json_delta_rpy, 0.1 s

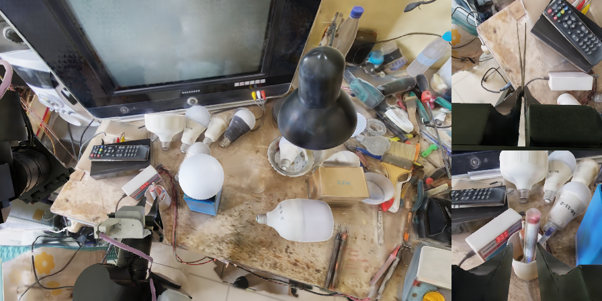R 241 210 104, 98 19 -8, 19 -98 -4, 25. L 231 354 217, 36 52 -78, 82 -58 -1, 2. Camera 145 10 628, 44 9 -89, 20 -98 0

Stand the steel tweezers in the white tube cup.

{"left": {"grip": 0.00}}
